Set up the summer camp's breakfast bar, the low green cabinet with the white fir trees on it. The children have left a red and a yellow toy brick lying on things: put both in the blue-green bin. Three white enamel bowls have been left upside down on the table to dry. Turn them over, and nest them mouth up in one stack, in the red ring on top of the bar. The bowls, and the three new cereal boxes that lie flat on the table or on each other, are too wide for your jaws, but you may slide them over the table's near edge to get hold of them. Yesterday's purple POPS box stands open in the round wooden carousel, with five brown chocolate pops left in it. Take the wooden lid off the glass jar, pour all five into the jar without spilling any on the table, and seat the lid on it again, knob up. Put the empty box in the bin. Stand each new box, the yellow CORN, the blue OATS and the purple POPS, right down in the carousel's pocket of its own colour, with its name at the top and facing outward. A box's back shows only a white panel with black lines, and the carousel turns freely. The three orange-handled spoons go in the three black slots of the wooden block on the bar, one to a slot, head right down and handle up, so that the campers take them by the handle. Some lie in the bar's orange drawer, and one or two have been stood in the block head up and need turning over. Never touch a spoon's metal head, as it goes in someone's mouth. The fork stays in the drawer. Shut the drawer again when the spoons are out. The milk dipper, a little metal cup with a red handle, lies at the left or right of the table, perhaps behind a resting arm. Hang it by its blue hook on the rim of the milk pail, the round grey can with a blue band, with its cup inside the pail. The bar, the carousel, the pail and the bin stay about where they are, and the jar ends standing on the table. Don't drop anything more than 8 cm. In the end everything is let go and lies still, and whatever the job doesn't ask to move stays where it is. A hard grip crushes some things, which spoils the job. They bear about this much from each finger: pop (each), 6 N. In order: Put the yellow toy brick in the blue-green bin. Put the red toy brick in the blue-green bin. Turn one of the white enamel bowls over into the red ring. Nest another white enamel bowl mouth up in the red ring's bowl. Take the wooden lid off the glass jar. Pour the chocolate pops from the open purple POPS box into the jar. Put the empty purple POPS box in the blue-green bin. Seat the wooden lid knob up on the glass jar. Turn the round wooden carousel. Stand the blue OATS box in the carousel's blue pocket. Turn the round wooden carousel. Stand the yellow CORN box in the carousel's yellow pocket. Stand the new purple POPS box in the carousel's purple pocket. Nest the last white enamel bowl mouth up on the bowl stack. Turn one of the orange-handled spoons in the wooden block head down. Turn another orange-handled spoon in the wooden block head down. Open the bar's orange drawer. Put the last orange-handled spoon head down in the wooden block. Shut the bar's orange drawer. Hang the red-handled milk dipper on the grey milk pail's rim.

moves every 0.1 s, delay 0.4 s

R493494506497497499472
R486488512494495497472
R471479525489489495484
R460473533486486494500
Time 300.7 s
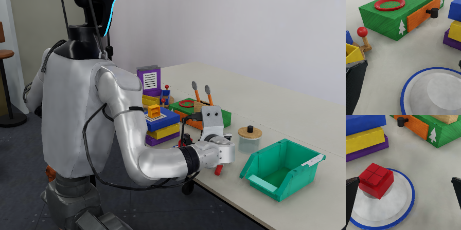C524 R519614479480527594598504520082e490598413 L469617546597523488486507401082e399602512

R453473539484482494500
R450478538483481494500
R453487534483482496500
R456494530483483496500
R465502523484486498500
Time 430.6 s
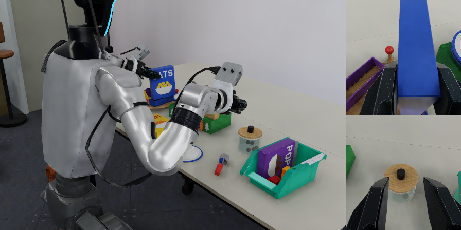C524 R544589475558537572577502437030e497593413 L489601571585538535538500408024e413591533

L489523501496497508490
L489523501496497508490
L489523501496497508490
L489523501496497508490
L500500500500500500490
hold
L499503500
L498503500
L498504500
L498493500
L498482500
L498484499
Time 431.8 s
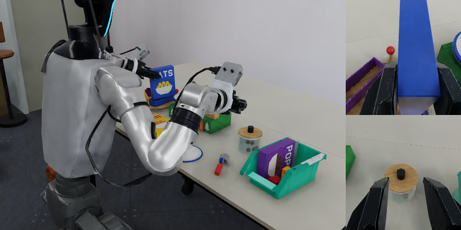C524 R544589475558537572577502437030e497593413 L489601571585538536538501408024e413591533

L499488498
L499496499
L499496499
L499497500
L500496500
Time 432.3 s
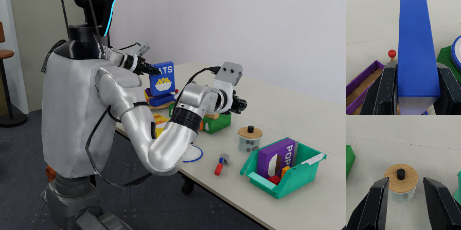C524 R544589475558537572577502437030e497593413 L488598571584540536539501408024e414589534

L500498500
hold
hold
hold
hold
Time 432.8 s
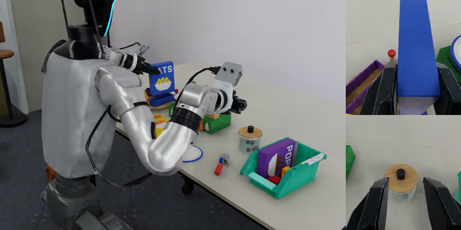C524 R544589475558537572577502437030e497593413 L488597571584540536539500408024e415589535

L503500499502495504490
L505500499503489508490
L508503496504486512490
L507508496503484515490
L506509497504483516490
L506509496504482516490
L505510497504484516490
L504509498503486515490e533498495
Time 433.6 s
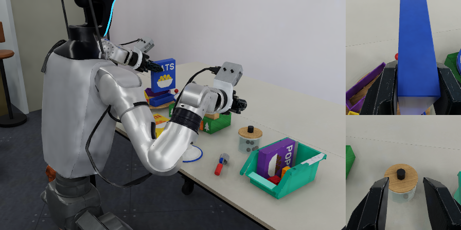C524 R544589475558537572577502437030e497593413 L491595572574545551553510416024e422590535

L500505501503491510490e515495499
L501507497501497507490
L502505496
L503503497
L504502496
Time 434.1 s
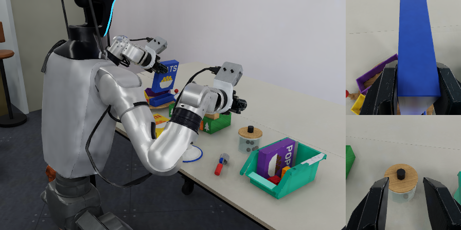C524 R544589475558537572577502437030e497593413 L493596572551553568567526431024e438592534

L504502496
L503501497
L502501498
hold
hold
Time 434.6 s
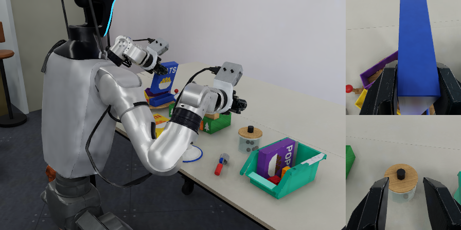C524 R544589475558537572577502437030e497593413 L493597571549553569567527431024e439591534

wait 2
L500505500
L500510499499500499490
L500512500
L499508501
L500504503e490496505
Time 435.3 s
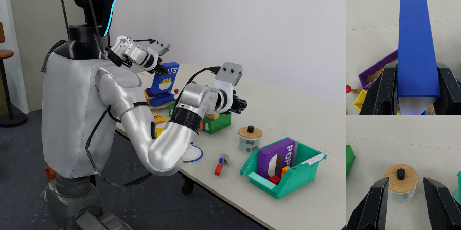C524 R544589475558537572577502437030e497593413 L493598571549554568566528430024e438591534

L501503504e490494506
L501505501502500497490
L500505498503501495490
L497502499506501494490
L496499499506502494490
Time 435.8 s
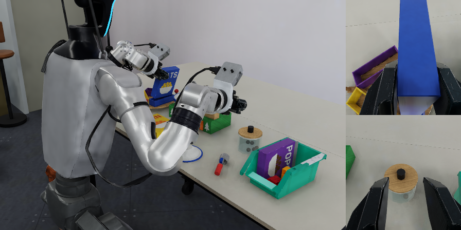C524 R544589475558537572577502437030e497593413 L494602571549554568567527430024e435593534

L497498499505501495490
L499498498504501496490
L500497499502500497490
L501498498500500497490
L500499500498500496490
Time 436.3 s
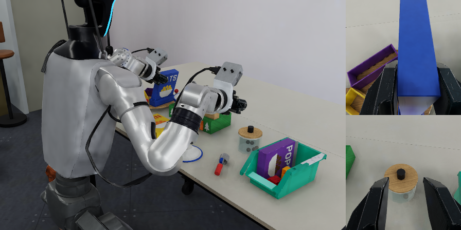C524 R544589475558537572577502437030e497593413 L493604570554547570566527430024e430594534

L499499501496500495490
L498500502495500494490
L497500502494500494490
L495502504492501492490
L494503506491501491490
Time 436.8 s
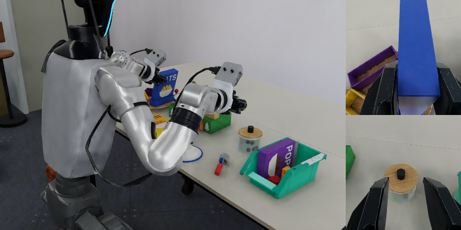C524 R544589475558537572577502437030e497593413 L492604570555546570568525431024e428595533

L493504507490501489490
L493503508490501489490
L494505507492501491490
L495507506495500493490
L497505505498499496490
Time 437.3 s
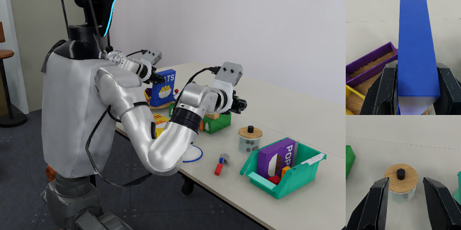C524 R544589475558537572577502437030e497593413 L490605571559548565569511429024e425595533

L498501503
L498500502
L498500502
L498500502
L498500502
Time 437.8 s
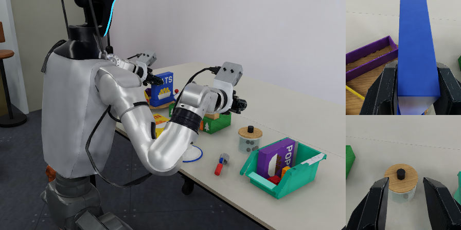C524 R544589475558537572577502437030e497593413 L489608573564547561569500428024e421596532

L498500502
L499500501
hold
hold
hold
L499500501500500500514
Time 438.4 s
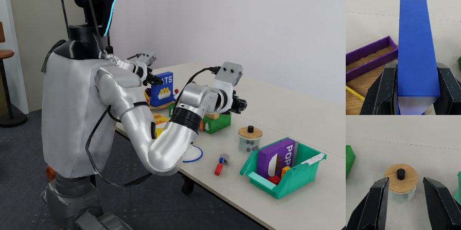C524 R544589475558537572577502437030e497593413 L489608573564547561569499428024e421596532

L499500500500500500511
L500500500500500500509
hold
hold
hold
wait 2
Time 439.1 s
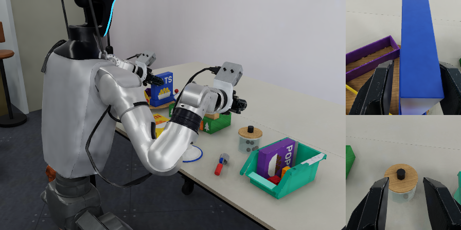C524 R544589475558537572577502437030e497593413 L489608573564547561570499428034e420596531

L494491494
L487482488
L482475481
L481472479
L482481486501505503500
L484490494502507507500
L483501505504512513500
L483506509505516517500
L479511517507516521500
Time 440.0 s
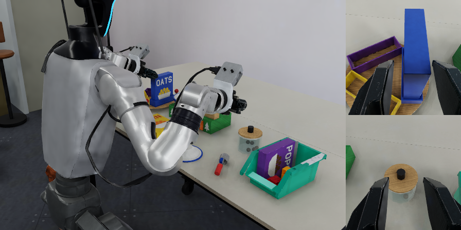C524 R544589475558537572577502437030e497593413 L482598568564546561569500428034e417593532

L480512518506516522500
L481515520506518524500
L483516521507519525500
L484517525508521528500
L485520526508522530500
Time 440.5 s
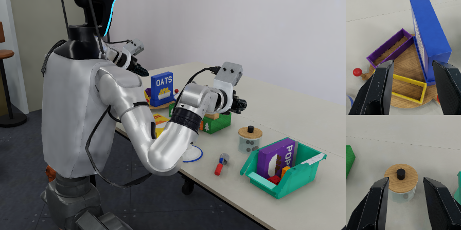C524 R544589475558537572577502437030e497593413 L475599571564557551547522415034e410582536

L483524530509522533500
L481528533509522536500
L482531535510522538500
L484531535510523539500
L484527530508518534500
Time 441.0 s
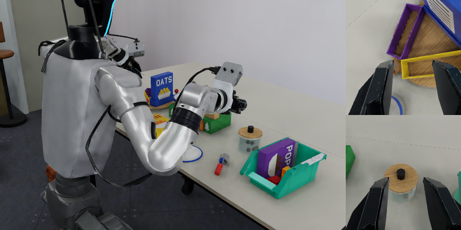C524 R544589475558537572577502437030e497593413 L471604580554575538503543410034e411570539

L485520526506513527500
L488512516504506516500
L489506509502501508500
L494501504
L497500502
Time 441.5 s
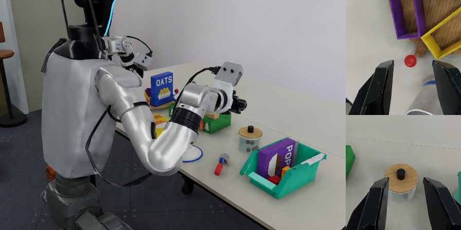C524 R544589475558537572577502437030e497593413 L468614592526590535453544423034e422570542

L497499502
L499499502
L498499502
L499499502
hold
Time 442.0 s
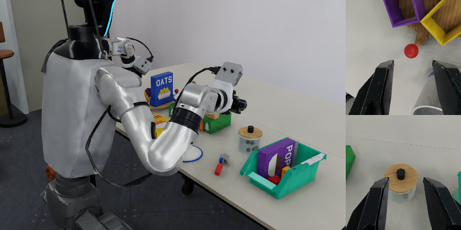C524 R544589475558537572577502437030e497593413 L465616594521591536448542425034e426570542

hold
hold
hold
L504511504499501499488
L507522508499502498488
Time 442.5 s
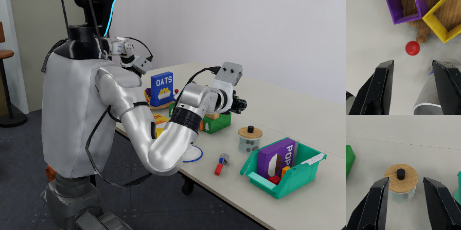C524 R544589475558537572577502437030e497593413 L465616595521591537449542425034e427571542

L505526512499501498493
L501523513500500498500
L497513510
L495507505
L494501503
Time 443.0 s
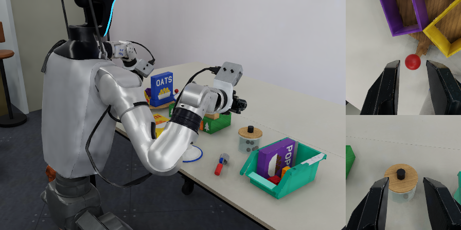C524 R544589475558537572577502437030e497593413 L468622596523591534448542425023e431573542

L495501502
L492501496498496498500
L486501492496491496500
L490500482493487492500
L501498475491487488500
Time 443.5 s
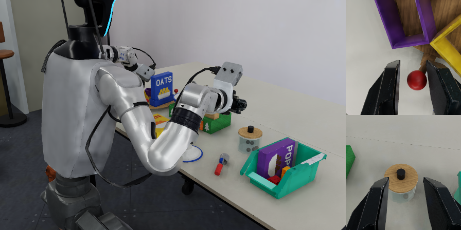C524 R544589475558537572577502437030e497593413 L469625598525591534449542425023e436574541

L499497474490485487500
L499497474490484487500
L502497472489485488500
L502496473490484489500
L504496474490484490500
